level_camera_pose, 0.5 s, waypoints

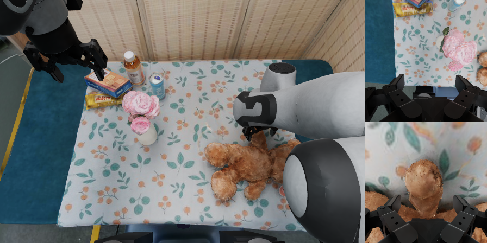R 284 824 289, 7 96 -27, 98 -1 21, 85. L -243 426 295, -1 100 -9, 100 1 4, 85. Camera 880, -2 92 39, 100 2 0
R571706322507596473598499521085 L439606324499600491600501504085

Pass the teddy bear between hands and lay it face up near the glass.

R571712321505597475598500519085
